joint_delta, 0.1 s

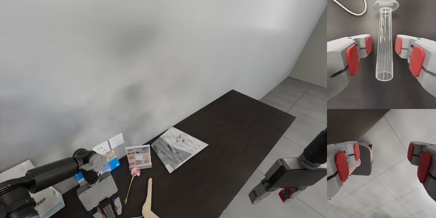R joints -63 67 -124 125 42 -127 -128, 344 -420 268, 3 0 -100, 2 -100 0, 106. L joints -127 -101 138 -24 -38 65 115, 360 264 15, -18 -14 -97, -60 80 -1, 59. Torso joints 242. Base. Camera 73 0 938, 79 0 -62, 0 -100 0

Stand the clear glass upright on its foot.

R501500500500500499500500 L509510502472502513487503 T499 B500500500
